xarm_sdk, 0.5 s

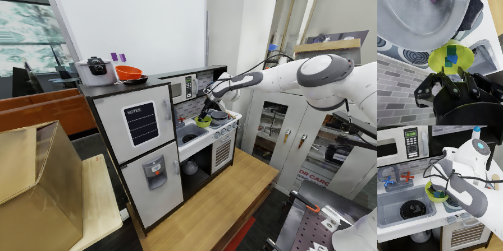R 821 -165 55, 40 34 -85, -63 78 2, 48. Camera 204 456 479, 67 -56 -48, -66 -75 -5
arm.set_servo_cartesian([820.5, -165.4, 55.4, 178.9, 31.4, -141.6])
arm.set_gripper_position(462)

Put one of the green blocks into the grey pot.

arm.set_servo_cartesian([826.0, -167.7, 36.1, 179.6, 31.9, -141.5])
arm.set_gripper_position(463)
